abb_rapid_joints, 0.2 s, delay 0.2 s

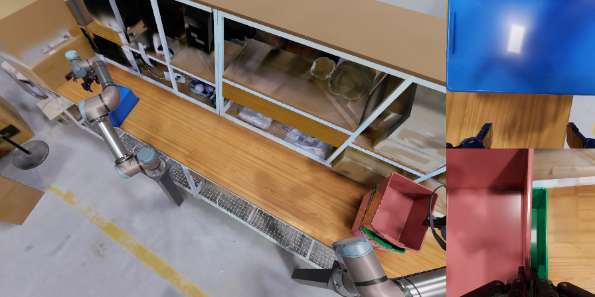R joints 44 -113 104 -87 -79 138, 372 -824 368, 19 6 -98, -5 -100 -7, 8. L joints 152 -45 45 -90 -90 -38, 260 1463 193, 0 0 -100, -98 -19 0, 88. Camera -303 -58 1479, 41 25 -88, 51 -86 0
T_ROB_R: MoveAbsJ [43.9,-112.8,104.0,-86.9,-79.3,138.3], vmax, fine, tool0;
T_ROB_R: g_MoveTo 8.5;
T_ROB_L: MoveAbsJ [151.7,-44.5,45.2,-90.3,-90.1,-38.4], vmax, fine, tool0;
T_ROB_L: g_MoveTo 87.6;

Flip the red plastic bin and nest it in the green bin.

T_ROB_R: MoveAbsJ [41.1,-108.9,103.0,-87.2,-77.1,135.6], vmax, fine, tool0;
T_ROB_R: g_MoveTo 0.0;
